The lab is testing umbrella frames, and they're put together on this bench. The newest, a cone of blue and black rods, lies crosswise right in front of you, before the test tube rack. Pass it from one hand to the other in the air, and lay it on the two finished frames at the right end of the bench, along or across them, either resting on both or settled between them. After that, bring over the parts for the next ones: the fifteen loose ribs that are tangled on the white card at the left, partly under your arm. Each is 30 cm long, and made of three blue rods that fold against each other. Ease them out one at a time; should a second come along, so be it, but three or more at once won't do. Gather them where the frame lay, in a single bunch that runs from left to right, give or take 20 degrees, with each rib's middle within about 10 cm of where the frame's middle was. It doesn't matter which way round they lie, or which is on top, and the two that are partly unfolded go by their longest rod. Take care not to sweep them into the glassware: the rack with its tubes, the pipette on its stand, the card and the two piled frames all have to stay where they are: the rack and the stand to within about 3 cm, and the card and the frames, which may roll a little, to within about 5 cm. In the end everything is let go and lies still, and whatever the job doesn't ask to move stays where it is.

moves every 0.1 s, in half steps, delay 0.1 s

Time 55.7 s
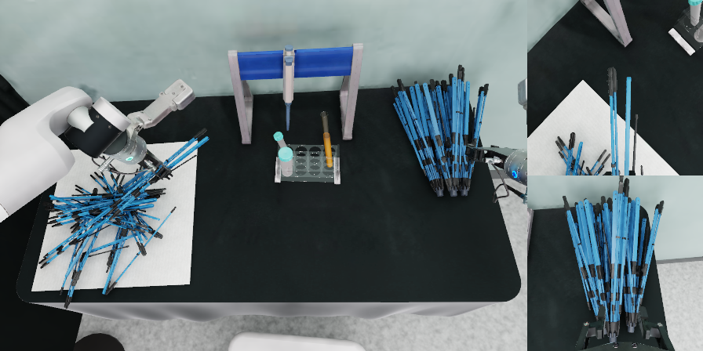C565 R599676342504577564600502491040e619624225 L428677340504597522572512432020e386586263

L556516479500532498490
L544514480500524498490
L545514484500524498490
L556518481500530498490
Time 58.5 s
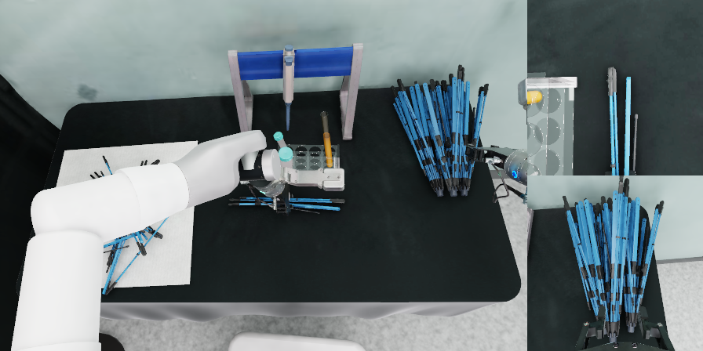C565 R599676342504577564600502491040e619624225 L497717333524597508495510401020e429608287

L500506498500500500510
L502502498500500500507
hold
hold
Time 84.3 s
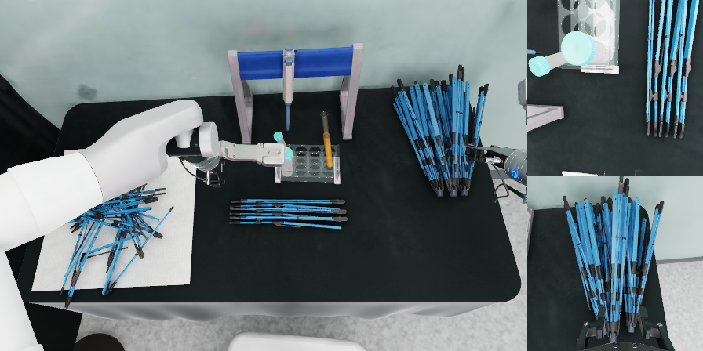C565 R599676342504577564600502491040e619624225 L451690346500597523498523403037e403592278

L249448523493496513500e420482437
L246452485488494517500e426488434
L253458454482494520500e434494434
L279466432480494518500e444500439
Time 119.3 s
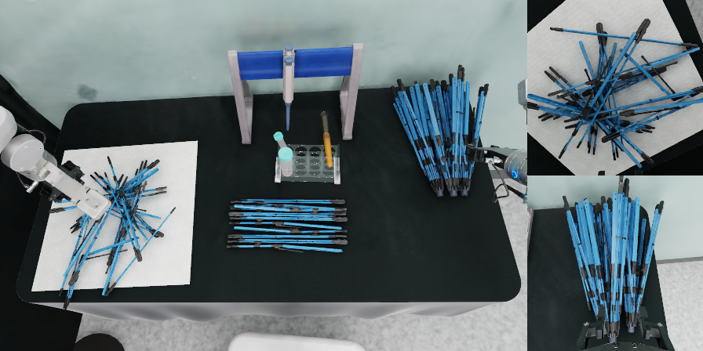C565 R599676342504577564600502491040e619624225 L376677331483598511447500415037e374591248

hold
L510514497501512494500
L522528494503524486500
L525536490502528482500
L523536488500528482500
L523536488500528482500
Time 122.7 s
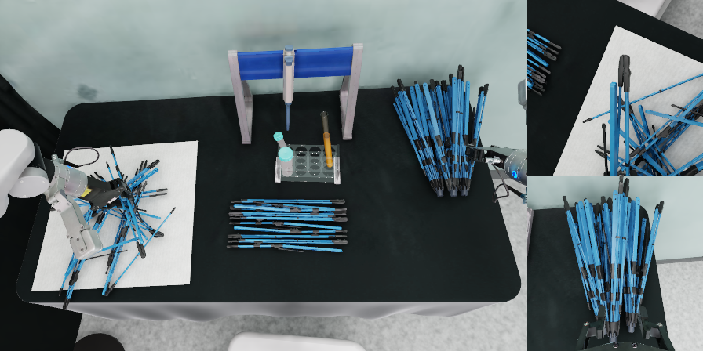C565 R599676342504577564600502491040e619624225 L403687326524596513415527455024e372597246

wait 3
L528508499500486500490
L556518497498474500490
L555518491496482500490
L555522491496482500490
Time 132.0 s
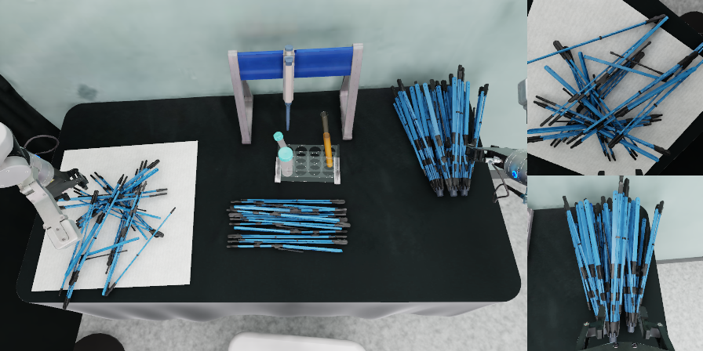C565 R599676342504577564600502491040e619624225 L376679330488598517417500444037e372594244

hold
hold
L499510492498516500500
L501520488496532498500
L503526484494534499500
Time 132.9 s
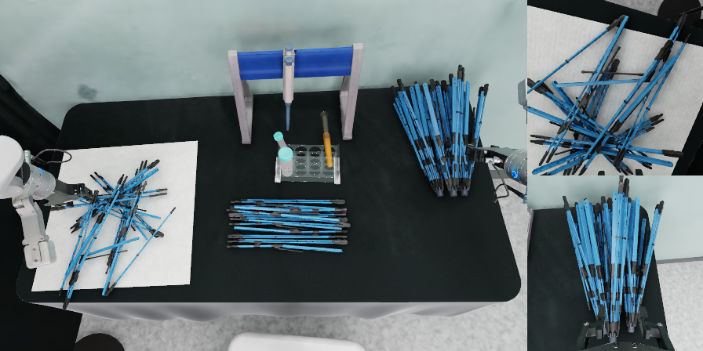C565 R599676342504577564600502491040e619624225 L376686326494599515403498478037e371596243

L505524486494534499500
L505526484494534499500
L505526484494534499500
L505526484494534499496
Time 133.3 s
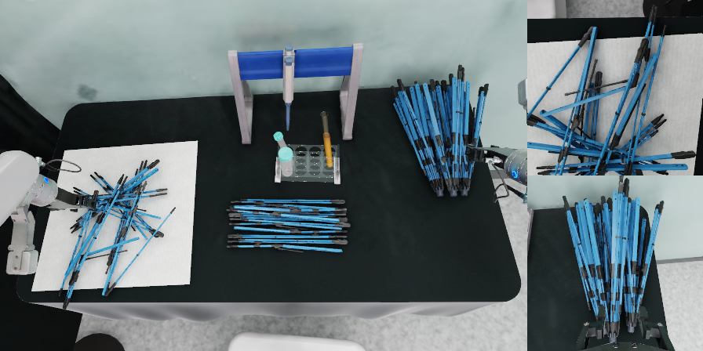C565 R599676342504577564600502491040e619624225 L376691324498599512400498504037e371597243

L503526484492536499500
L505528486494532499500
L503532490496528500500
L503540494496522500500
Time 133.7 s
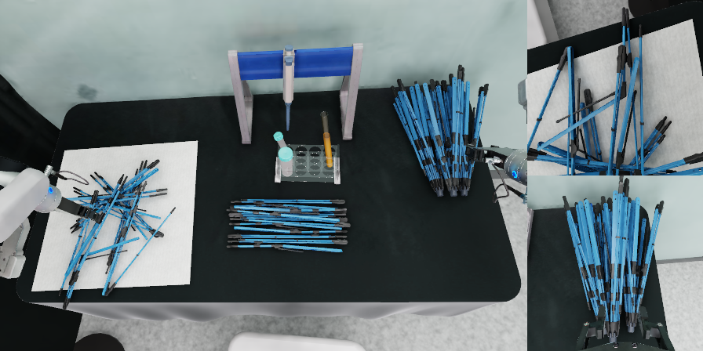C565 R599676342504577564600502491040e619624225 L377697320502600508405499531034e372598245

L503550494496516500500
L502550496498508500500e506522518
L502546498e505526514
L504536500
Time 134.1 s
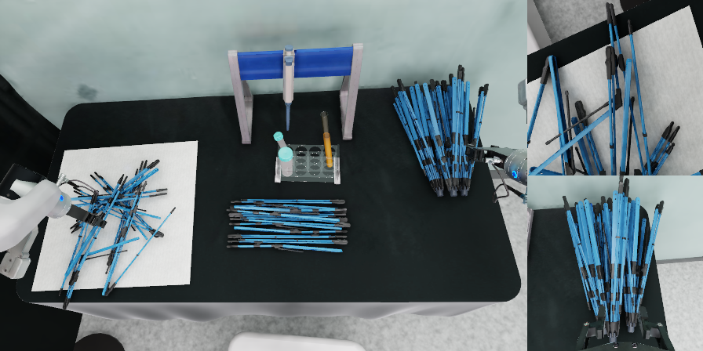C565 R599676342504577564600502491040e619624225 L377705320502600506407500538034e373599248

L502528500
L502514502498500500466
L502504502498500500466
L504500502500500500478
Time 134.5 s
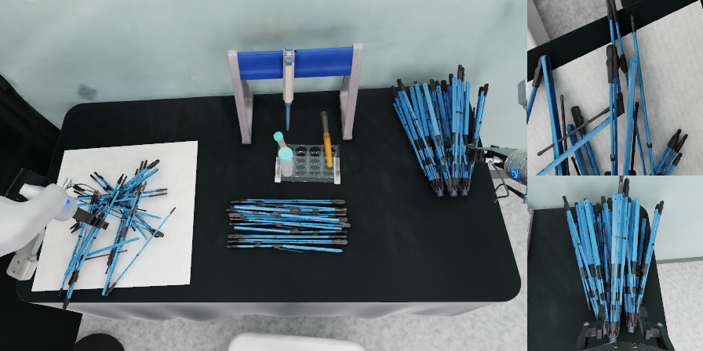C565 R599676342504577564600502491040e619624225 L377710320502600506407500537020e374601250

L502500500500500500482
L504500500500500498482
L502500500500500498482
L500494500
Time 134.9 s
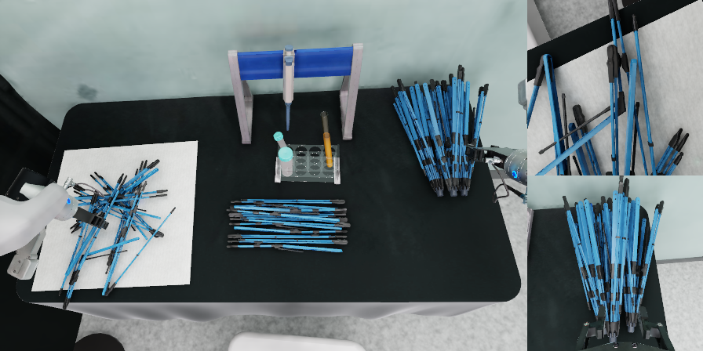C565 R599676342504577564600502491040e619624225 L377710320503600506407500537019e374601250

L500486498
L500470500
L500458500
L512444503498500502490
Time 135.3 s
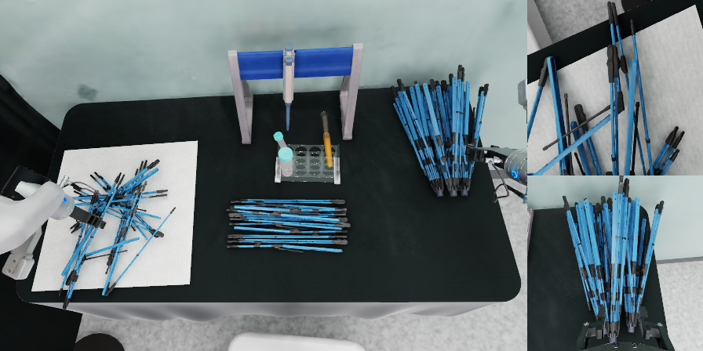C565 R599676342504577564600502491040e619624225 L377706320502600505407500537019e374600249

L524438502494500503490
L555434507494502501490
L577436505494502503490
L555460507
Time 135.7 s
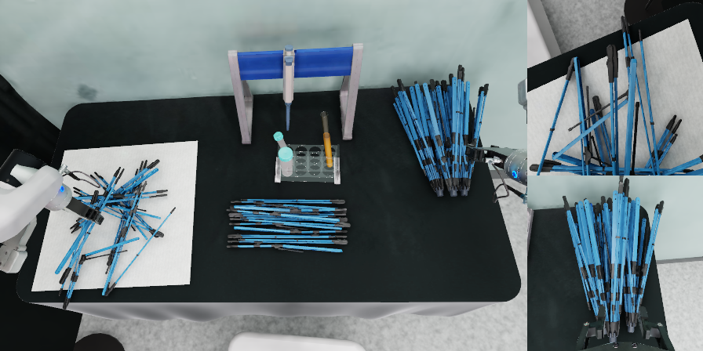C565 R599676342504577564600502491040e619624225 L386693319499600499407500536019e373597248

L521486506
hold
hold
L524502500502484500490
L544504500502466500490
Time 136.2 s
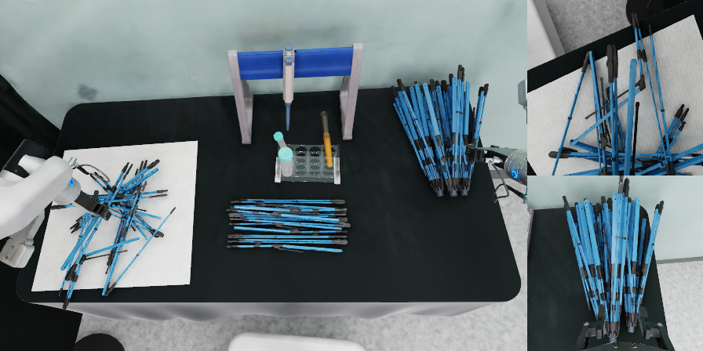C565 R599676342504577564600502491040e619624225 L389691319500600500406500535019e374596249

L554506499500462500490
L558508497498460500490
L560510497498458500490
L558508497500460502490
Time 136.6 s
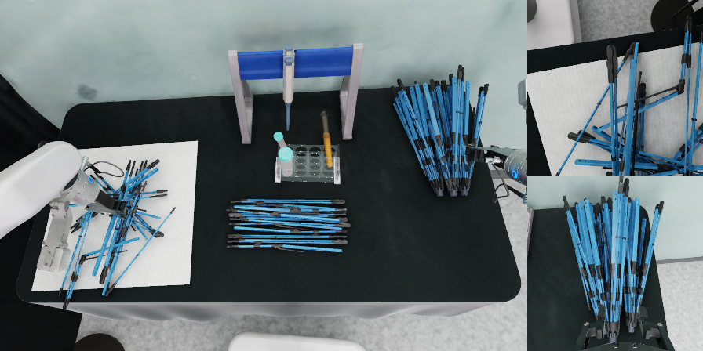C565 R599676342504577564600502491040e619624225 L399693319501600500400501508019e375595252

L552506497500464502490
L552506497500464500490
L552506499500464502490
L552506499500464502490e510516517
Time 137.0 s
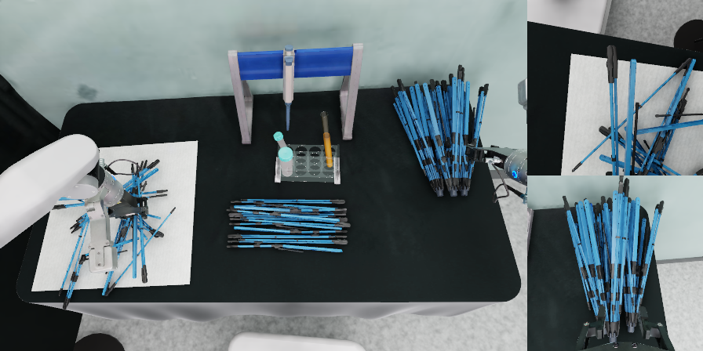C565 R599676342504577564600502491040e619624225 L410694319500600500402500478019e379593256

L554508499500466500490e507520515
L558512497500464498490
L558510497500464500490
L560508497500464500490
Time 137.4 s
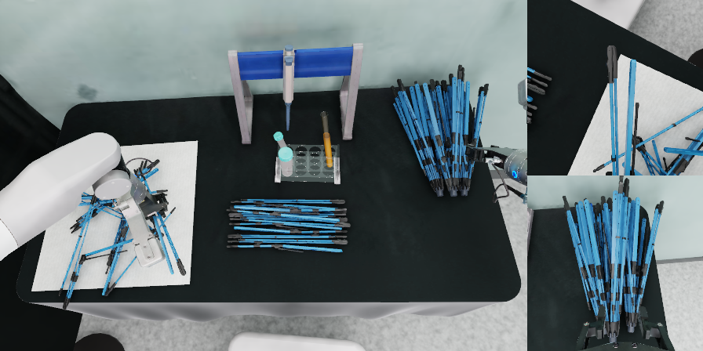C565 R599676342504577564600502491040e619624225 L421696319499600501412500452019e381595260

L566506496500466500490
L574506497500466500490
L548504498500480500490
L548504498500484500490
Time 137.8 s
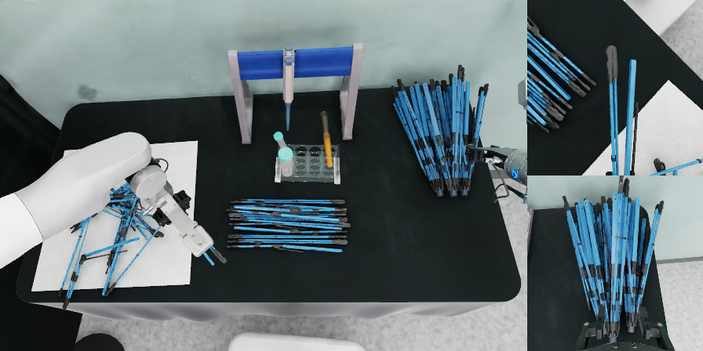C565 R599676342504577564600502491040e619624225 L434697319499600501427500431019e386595266

L562504498500474502490e539490535
L562504496500480500490e541488534
L558502499500480502490
L564502500500474502490
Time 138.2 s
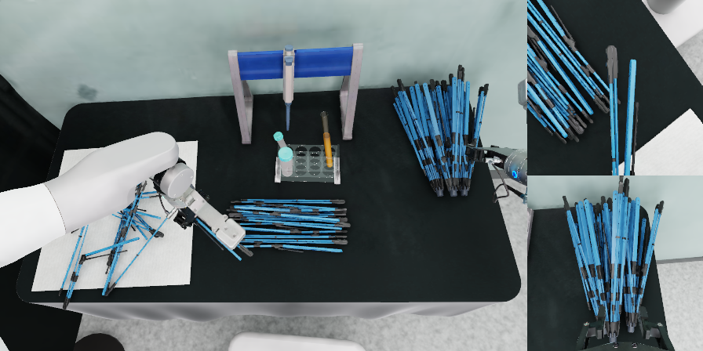C565 R599676342504577564600502491040e619624225 L445698318498600500440499420019e393594272

L568502500500478500490
L566504500500478500490
L570504500502474500490
L568504498502476500490
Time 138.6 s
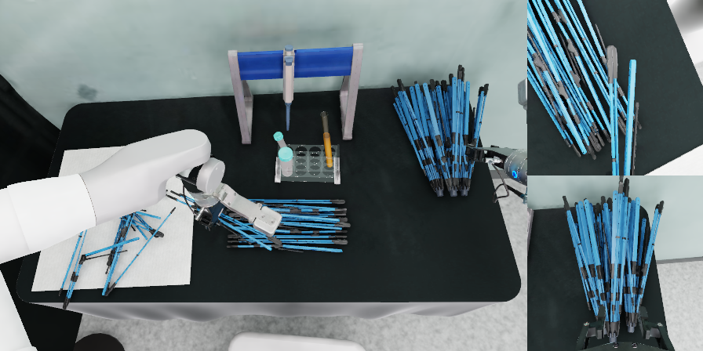C565 R599676342504577564600502491040e619624225 L458698318498600500457499410019e401596278

L568504498500478500490e551508526
L572504499500474500490e555512527
L566502502500478500490
L568508498500478500490
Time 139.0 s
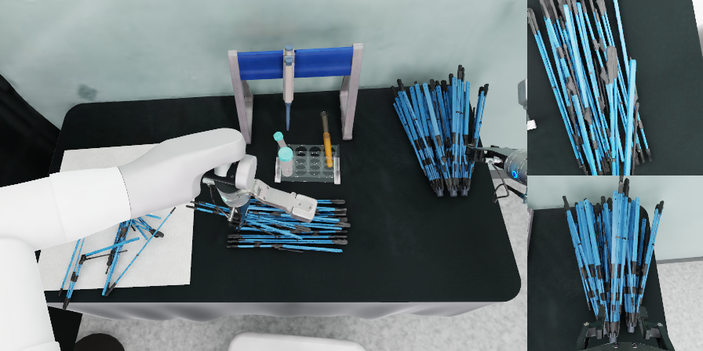C565 R599676342504577564600502491040e619624225 L472698318497600500474499403019e411599283

L570514500500476500490
L564514496500482500490
L560524499500486500490
L562534498500488500490
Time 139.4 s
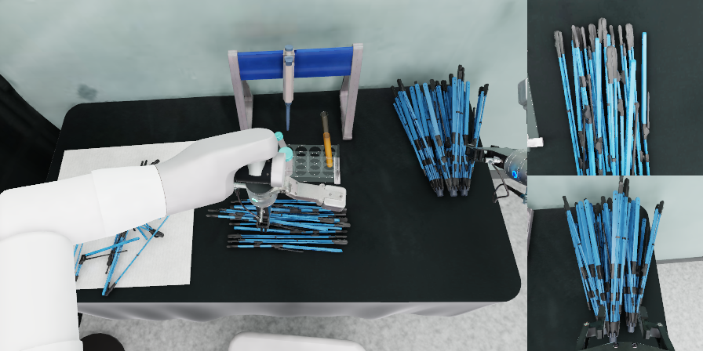C565 R599676342504577564600502491040e619624225 L486701318497600500491499400019e422605286

L556534495500492500490
L530532495
L508534499e516508503
L500528500e512500501
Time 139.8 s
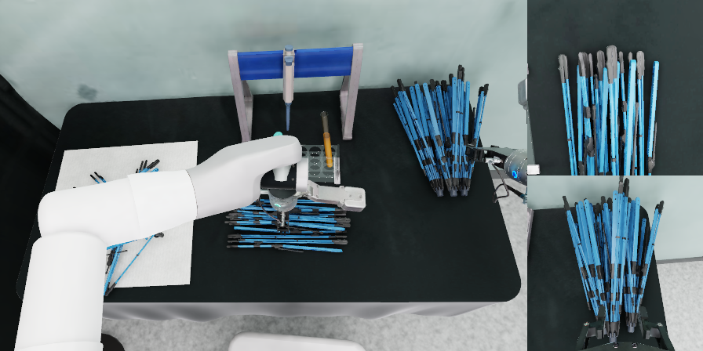C565 R599676342504577564600502491040e619624225 L493707317498600499494499400019e429610287

L498518502
L500506504500500500514
L500504500500500500510
L500502500500500500508
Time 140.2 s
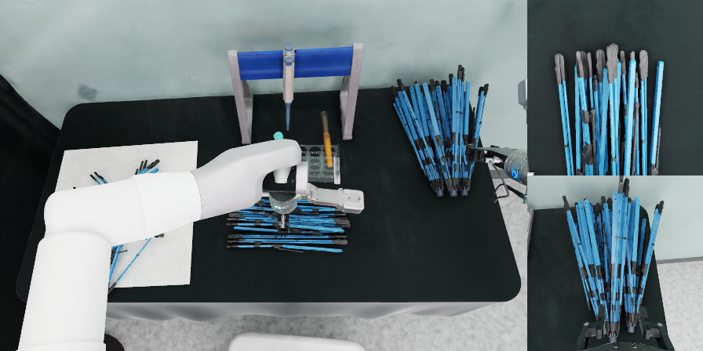C565 R599676342504577564600502491040e619624225 L493710317497600499494499400023e430611287

hold
hold
hold
L500484498
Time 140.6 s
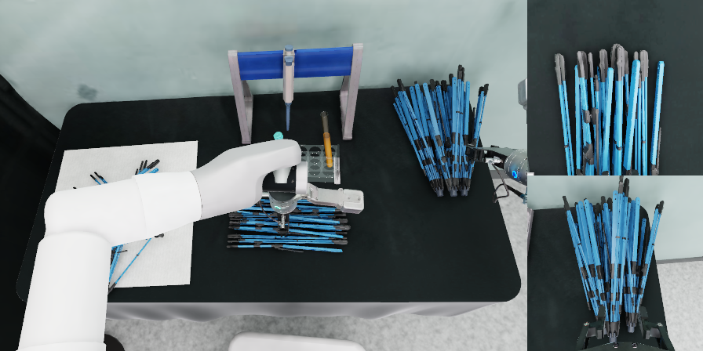C565 R599676342504577564600502491040e619624225 L493711317497600499494499400027e430610287

L500468500
L500432504502500500510
L500404504502498500510
L501434508502500500507e494446499
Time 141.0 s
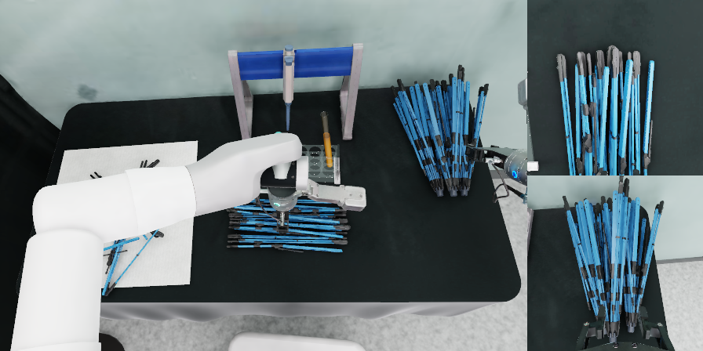C565 R599676342504577564600502491040e619624225 L493702316497600498495498400033e429606287

L501476508e500472500
L496498504
hold
hold
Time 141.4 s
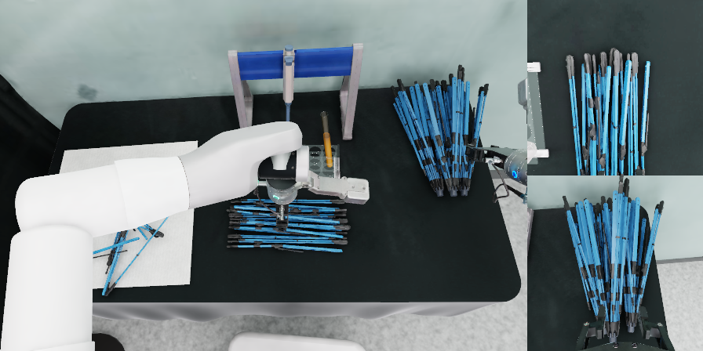C565 R599676342504577564600502491040e619624225 L493696317497600499494499400037e428600287

L491496511502498500500e490498499
L459492532504496500500e471492495
L415486560506492499500e445482489
L367476582510486503500e422476481
L325468590511482505500e405472469
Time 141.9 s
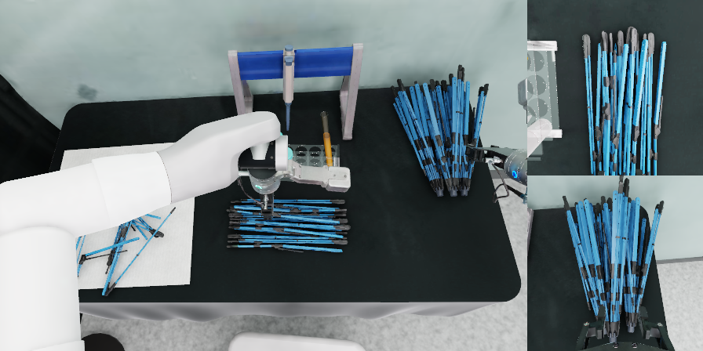C565 R599676342504577564600502491040e619624225 L481694325497600502497502400037e421598285

L295462581509480505500e392470456
L267460563509478505500e386472440
L250460535505478506500e383476426
L245466503501478506500e388484414
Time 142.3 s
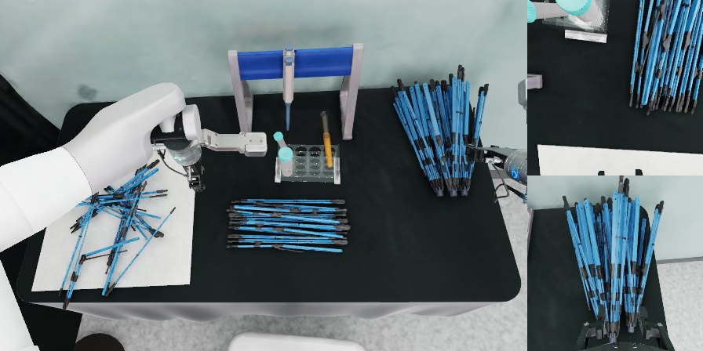C565 R599676342504577564600502491040e619624225 L439687340493599507509508401037e400593276

L256474470498478504500e397494405
L276484440496478502500e409502400
L304496422494480501500e423510403
L339506412492484499500e440516411
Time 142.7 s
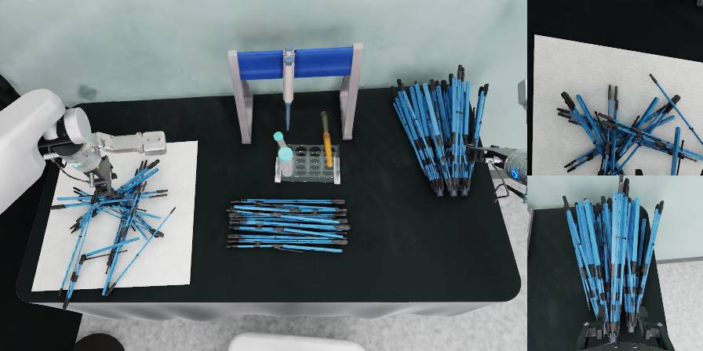C565 R599676342504577564600502491040e619624225 L391683332488599504522506403037e380592258

L376512415492488497500e455518424
L413512432492490497500e471516442
L450508458496492498500e483510467
L482502484e493504485
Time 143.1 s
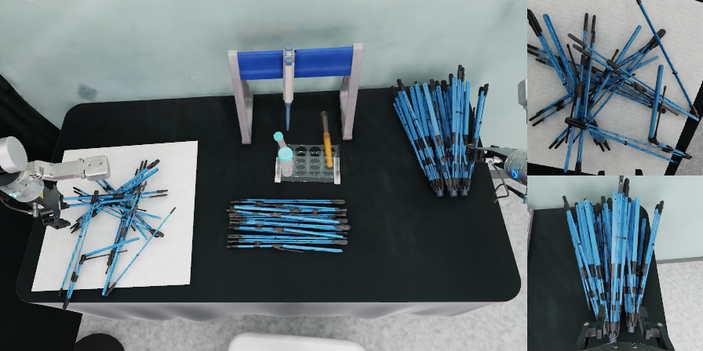C565 R599676342504577564600502491040e619624225 L368685317490599497529500404037e372595244

L496500496
hold
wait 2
L499508488505486493500
L498516478513472487500
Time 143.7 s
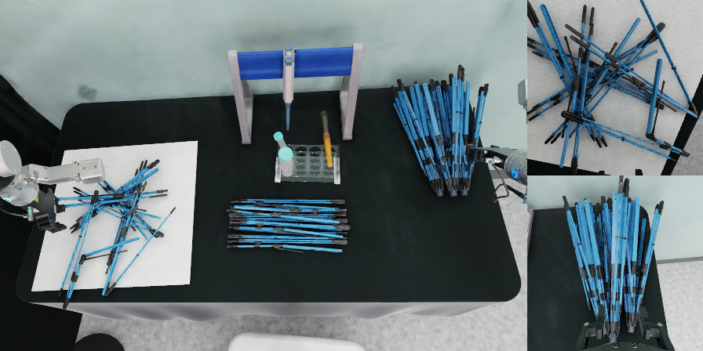C565 R599676342504577564600502491040e619624225 L367686316491600498532501405037e371596241

L495520470515468485500
L497520470515468485500
L499520472515466487505
L499520472515466487505
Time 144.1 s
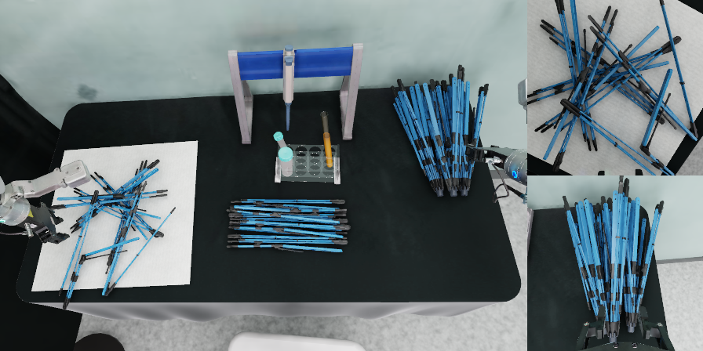C565 R599676342504577564600502491040e619624225 L366690310500600507553506416038e367601230

L499520472515468485505
L497520470515466485500
L497518470515466485500
L499518472517468484500
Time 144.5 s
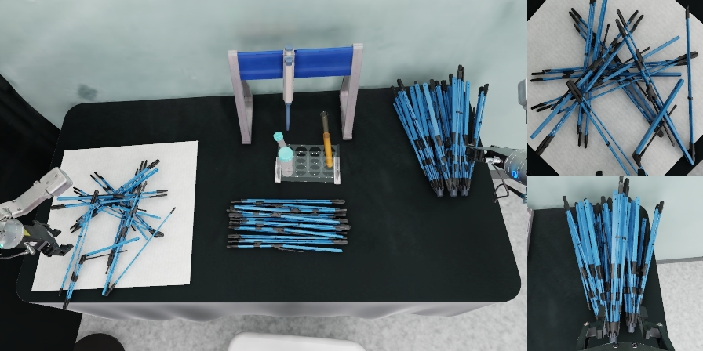C565 R599676342504577564600502491040e619624225 L365694305507598519573508432043e366607217

L497520472517466486500e506518435
L499520470515466487500e508512439
L495524462511468487505
L497524466513468485505
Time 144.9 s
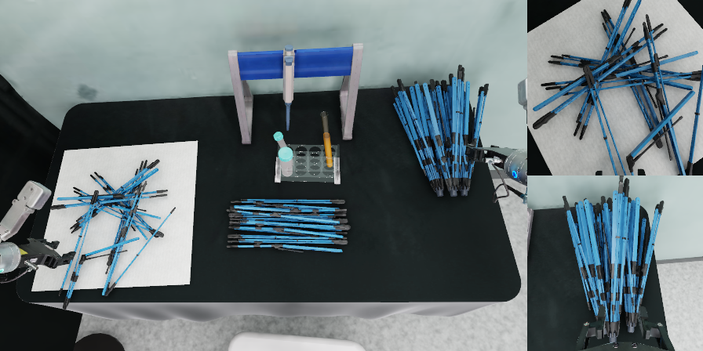C565 R599676342504577564600502491040e619624225 L365697300511594533588507453044e367612204

L498526474513470487505
L500528480511472487500
L505536493509480489500e505500488
L507542505507486493500e493484511
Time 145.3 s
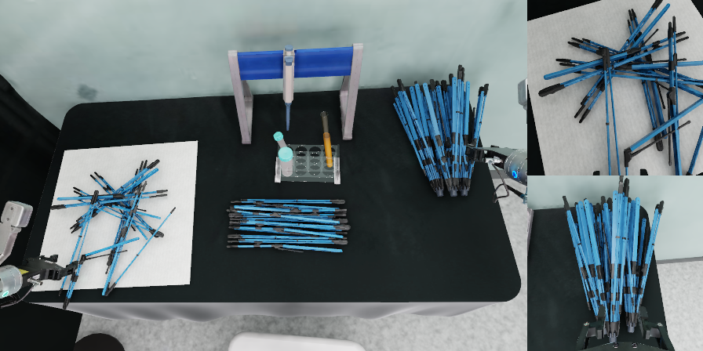C565 R599676342504577564600502491040e619624225 L364703296511589544596501473049e370618194

L503546506500494500500
L505544510
L505530516
L503522512e486470541
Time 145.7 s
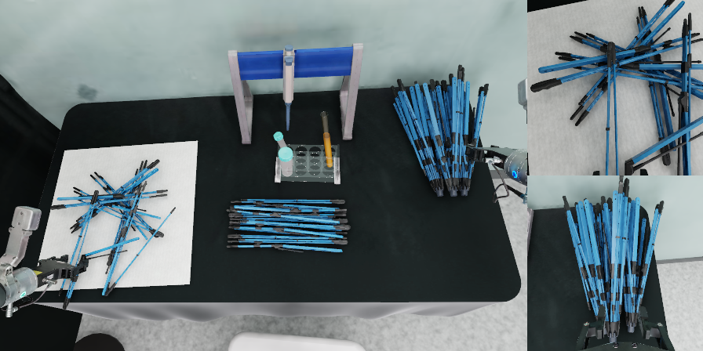C565 R599676342504577564600502491040e619624225 L365711298510588546598500478049e369616198

L501510508500500500460e489470529
L497508494496502502460
L498502496498500500463
L500500498500500500469
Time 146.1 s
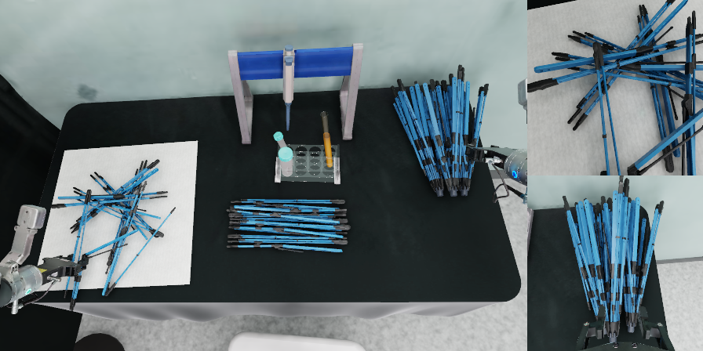C565 R599676342504577564600502491040e619624225 L365713299510588546598500478031e367612202

L500500500500500500469
L500502500500500500469
L500494496
L499488494
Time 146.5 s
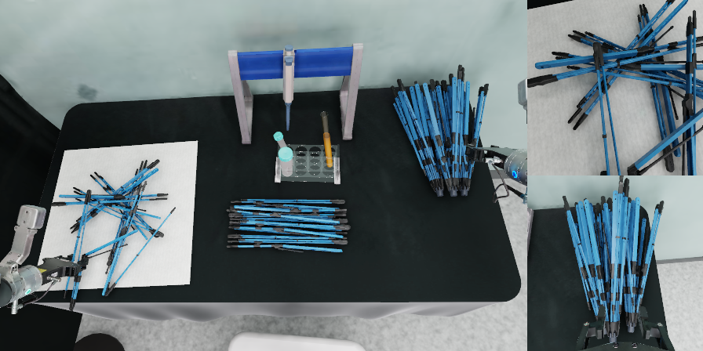C565 R599676342504577564600502491040e619624225 L365713299510588546598500478031e367612202

L499474492e501482488
L499462490e501476484
L505454491492502503490
L512450497484500503490
